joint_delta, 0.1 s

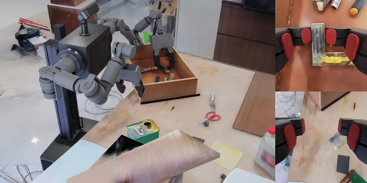R joints -1 76 34 -96 96 97 -6, 302 -19 207, 1 46 -89, 100 -3 0, 106. L joints -95 -43 54 -109 -72 119 44, 351 597 38, 26 -30 -92, -76 -65 0, 12. Camera 867 -1475 1277, -28 78 -56, 94 34 0

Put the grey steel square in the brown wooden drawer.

L513488482484506499504491
